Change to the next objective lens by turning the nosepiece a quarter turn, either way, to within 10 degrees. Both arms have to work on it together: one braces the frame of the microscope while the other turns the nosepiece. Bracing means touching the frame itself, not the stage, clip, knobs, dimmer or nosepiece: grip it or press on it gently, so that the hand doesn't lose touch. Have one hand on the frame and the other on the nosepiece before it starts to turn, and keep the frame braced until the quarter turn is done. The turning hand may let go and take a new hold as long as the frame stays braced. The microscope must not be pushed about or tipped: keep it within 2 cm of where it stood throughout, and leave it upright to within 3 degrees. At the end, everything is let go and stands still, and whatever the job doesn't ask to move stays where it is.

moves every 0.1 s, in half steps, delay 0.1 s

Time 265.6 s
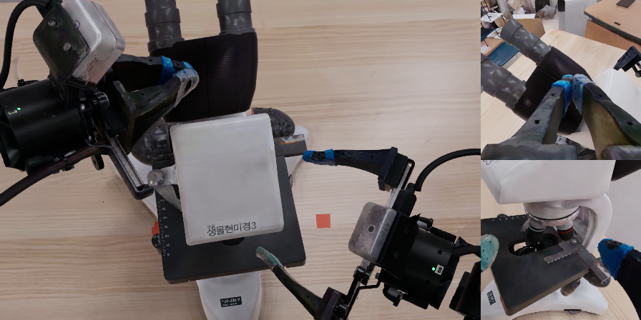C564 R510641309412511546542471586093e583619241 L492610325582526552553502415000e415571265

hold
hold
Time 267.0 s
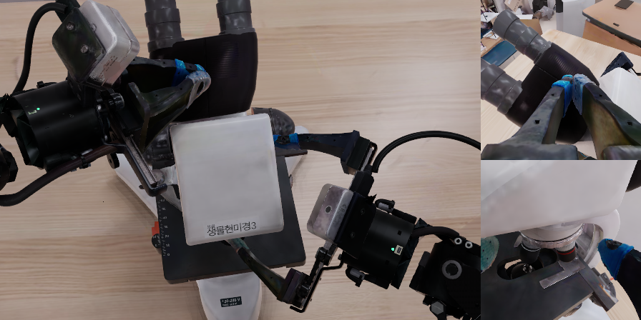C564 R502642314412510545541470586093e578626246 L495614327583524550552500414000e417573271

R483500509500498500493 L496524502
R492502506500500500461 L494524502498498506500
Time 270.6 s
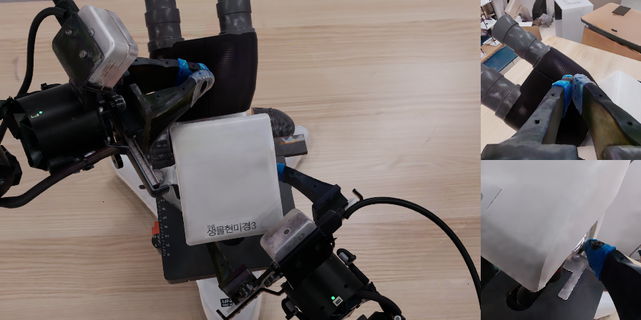C564 R499642315437500578577482561067e566630234 L495614327584520550551501414000e417575271

R498500498498508504520 L492524502494496508500
R502500500500488496514 L492524502495496510500
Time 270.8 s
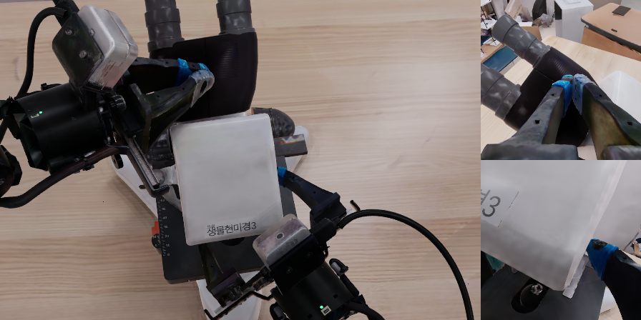C564 R498642314442499581580484557078e564630232 L495614327584520550551501414000e417575271

R502498500503476490500 L492524502495498510500
R506496504505466486500 L492524502496498508500
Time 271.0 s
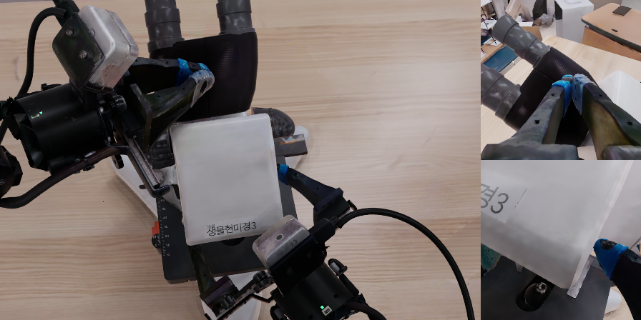C564 R498643314437501578577484562085e565630233 L495614327584520551551501414000e417575271

R506494506505464486500 L492524502494498508500
R508494506507462484500 L492524502494496508500
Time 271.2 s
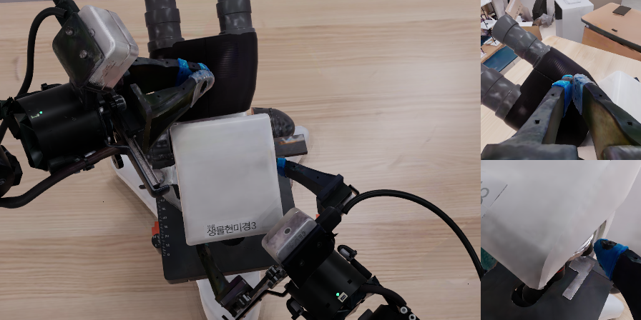C564 R498643314428503569567480571085e570629237 L495614327584520550551501414000e417575271

R506494506505462484500 L492524502496496508500
R506496508505466486500 L492524502495498510500
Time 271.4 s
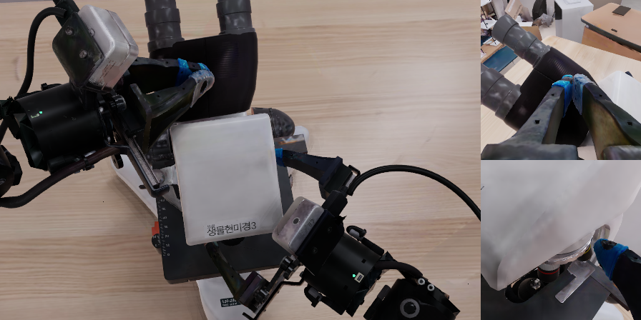C564 R498642314419506558556476580085e574628242 L495614327584520550551501414000e417575271

R506498508505470486500 L492524502494498508500
R506500506502482492466 L492524502494496508500
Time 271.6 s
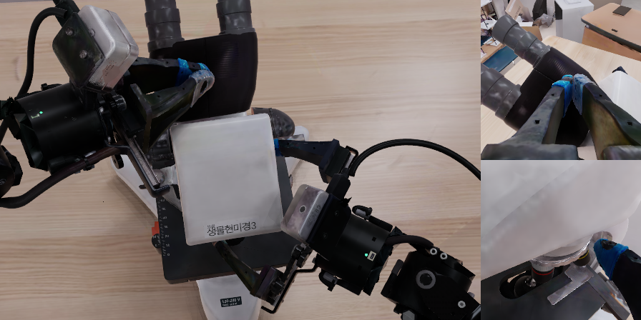C564 R498642314413509548545473585085e577627247 L495614327584520550551501414000e417575271

R504498504502496498466 L492524500495496510500
R500500500500500500479 L492524502495498510500
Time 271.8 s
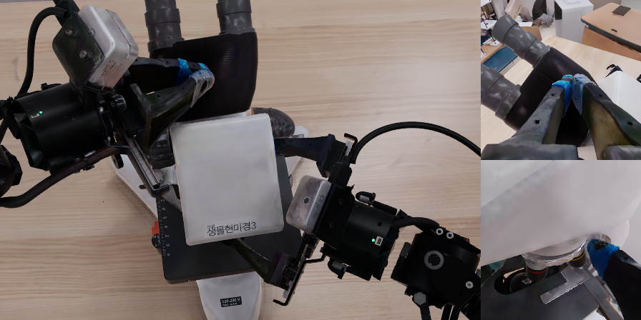C564 R499642315411511544540471587070e578627250 L496614327584520551551501414000e417575271

R500500498500500500486 L492524500494498508500
R500500498500512504485 L492524502494498508500
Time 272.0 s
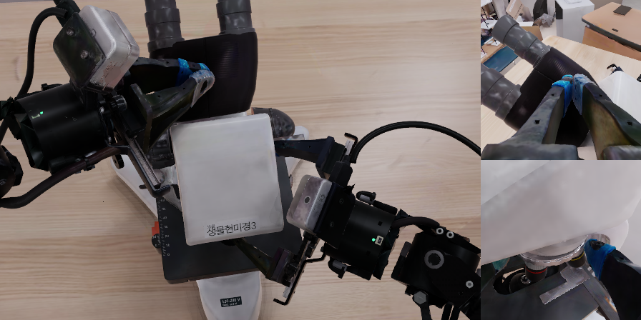C564 R499642315411511544540471587067e578627250 L496614327584521551552501414000e417575271

R500500498499524510485 L492524502494498508500
R498500496497536512490 L492524500494498508500
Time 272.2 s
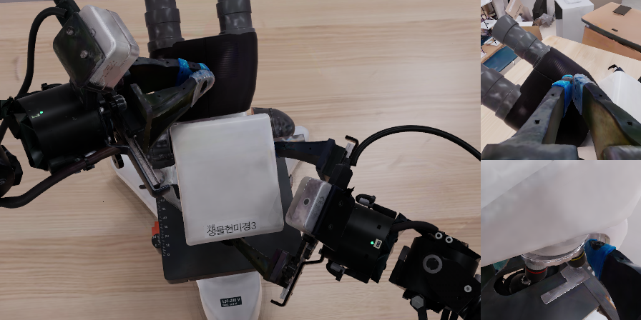C564 R499642315413509548544472585067e577627248 L496614327584521550551501414000e417575271

R498502496497540514490 L492524500496496508500
R498500496497540514490 L492524502496496508500
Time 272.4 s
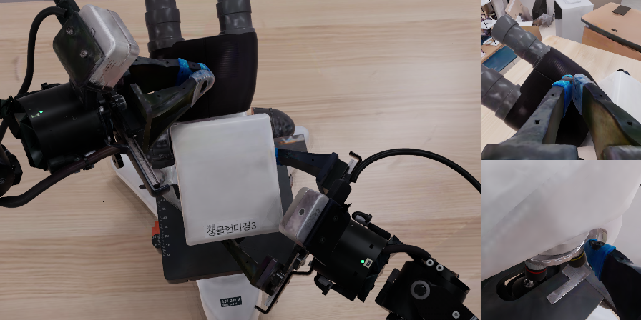C564 R498642315419506559556475579068e574628243 L496614327584521550551501414000e417575271

R498500496497540514490 L492524502494498508500
R498500498497536514490 L492524500494498508500
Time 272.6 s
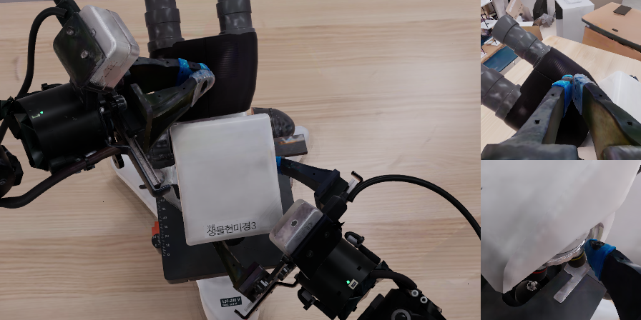C564 R498642314428502569568479571067e570629238 L496614327584521551552501414000e417575271

R498500498497534512490 L492524500496498508500
R500500498498520506519 L492524502496496508500
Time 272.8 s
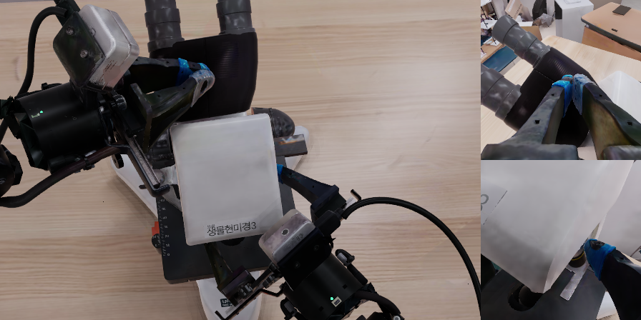C564 R498642314437500578577483562067e566630234 L496614327584521550551501414000e417575271

R502500498498506502519 L492524502494496508500
R511500485500500500521 L490524501494496508500
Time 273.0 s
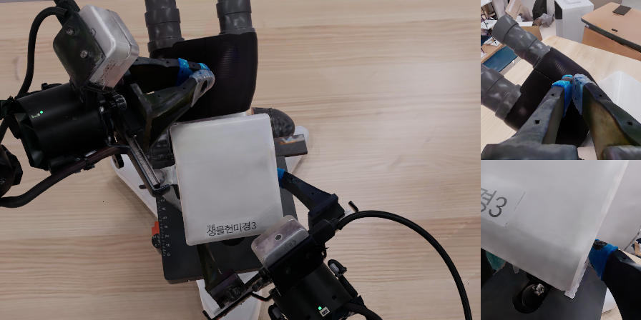C564 R498642314442499581580484558077e563630232 L496614327584521551551501414000e417575271

R520498475500500500509 L492524500496498508500
R517502477500500500505 L492524500496498508500
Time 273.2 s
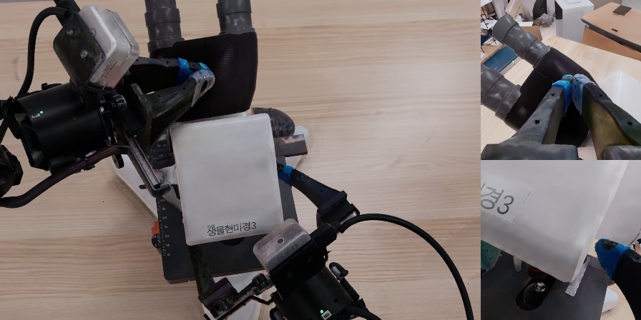C564 R499642312441499581580484558090e564629231 L496614327584521551551501414000e417575271

R517498483 L490524501494496508500
R515498483 L490524501494496508500
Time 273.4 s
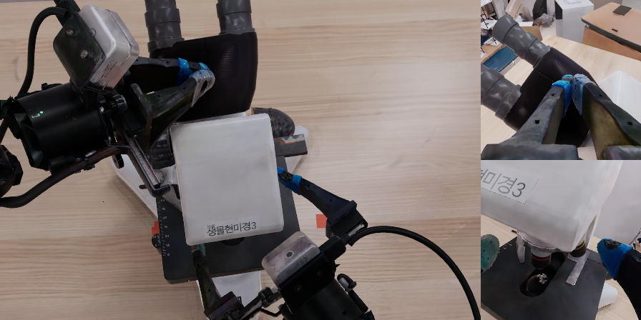C564 R500642310441499581580484558092e566628230 L496614327584521551551501414000e417575271

R515498483 L492524500494498508500
R513498485 L492524500494498508500
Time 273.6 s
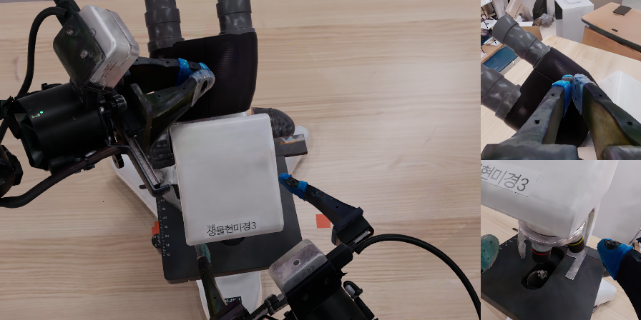C564 R501642309441499581580484558092e567626229 L496614327584521551551501414000e417575271

R513498487 L492524500496498508500
R511498489 L492524500496498508500
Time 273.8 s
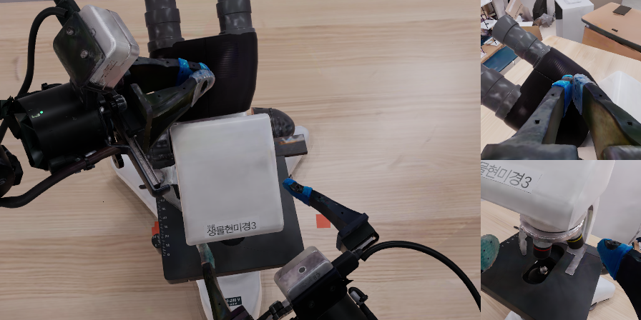C564 R502642307441499581580484558092e568625228 L496614327584521551551501414000e417575271

R511498491 L490524501494496508500
R511498491 L490524501494496508500
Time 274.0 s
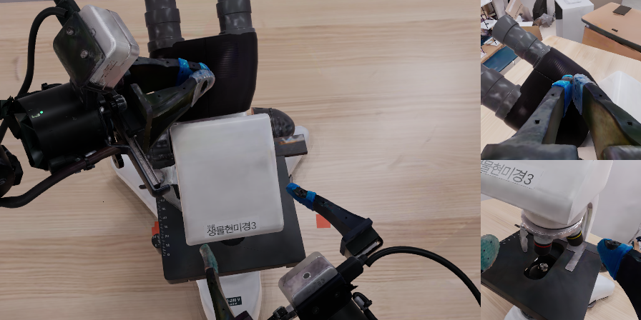C564 R503642306441499581580484558092e569624227 L496614327584521551551501414000e417575271

R506498492 L492524502494498508500
R504498496 L492524500494498508500
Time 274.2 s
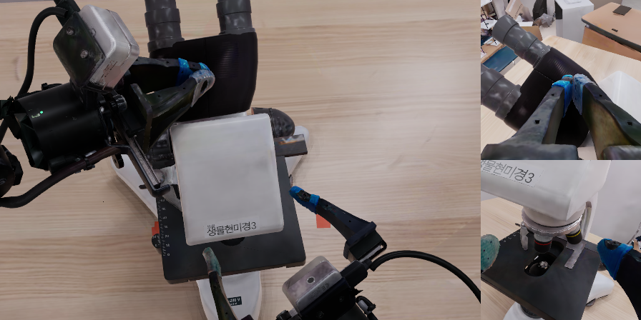C564 R504642305441499581580485558092e569624226 L496614327584521551551501414000e417575271

R502496500 L492524500496498508500
L492524500496496508500
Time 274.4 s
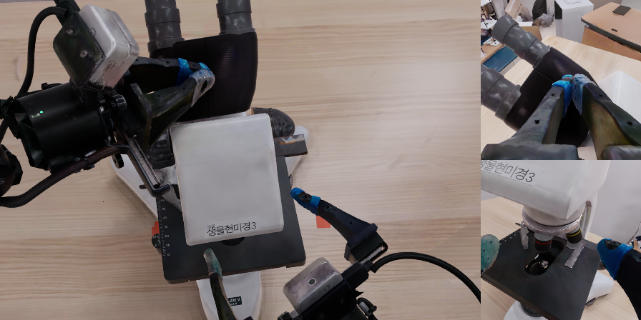C564 R504642305441499581580485558092e569623226 L496614327584521550551501414000e417575271

L490524501494496508500
L490524501494498508500
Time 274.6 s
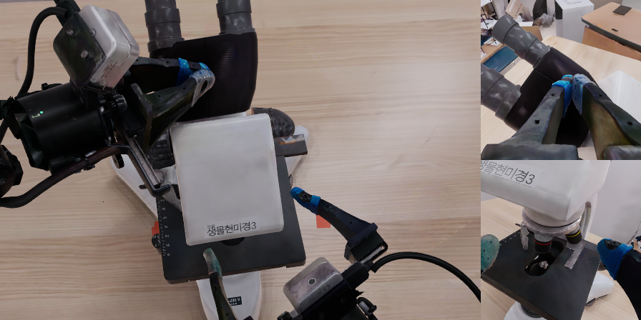C564 R504642305441499581580485558092e569623226 L496614327584521551552501414000e417575271

L492524500494498508500
L492524500494496508500
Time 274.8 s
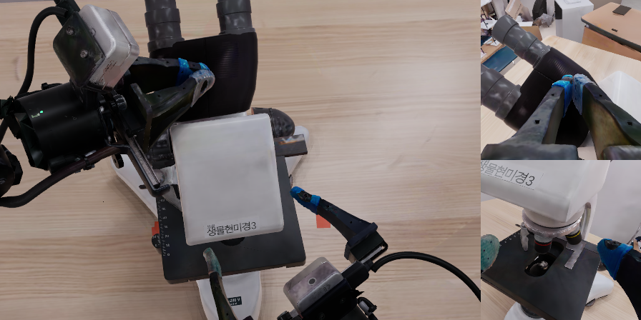C564 R504642305441499581580485558092e569623226 L496614327584521550551501414000e417575271

L492524500496496508500
L492524500496498508500
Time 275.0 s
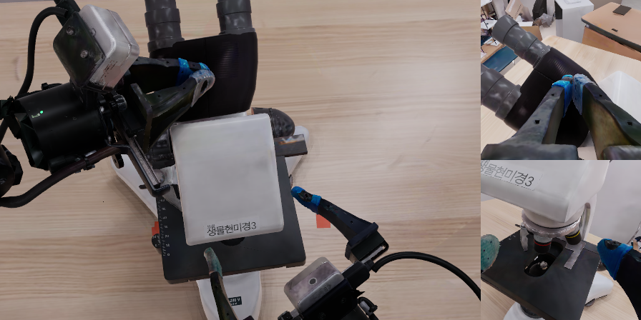C564 R504642305441499581580485558092e569623226 L496614327584521551551501414000e417575271

L492524500494498508500
L490524501494498508500
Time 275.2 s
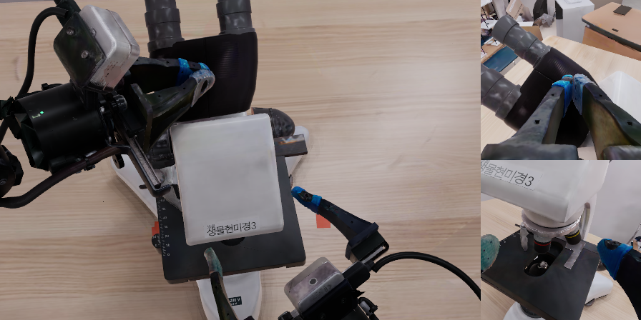C564 R504642305441499581580484558092e569623226 L496614327584521551552501414000e417575271

L490524501494498508500
L492524500494496508500
